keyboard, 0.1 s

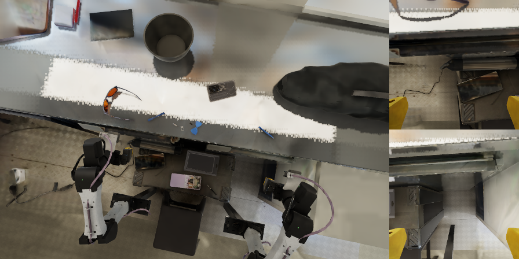R 360 994 -77, 9 88 46, 98 1 -21, 94. L -337 1001 72, 11 88 45, 98 -2 -20, 94. Camera 1315, 0 99 15, 100 0 0

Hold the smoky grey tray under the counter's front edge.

R> a9 f9 w2 L> d9 r1 w3 i1 e2 l1
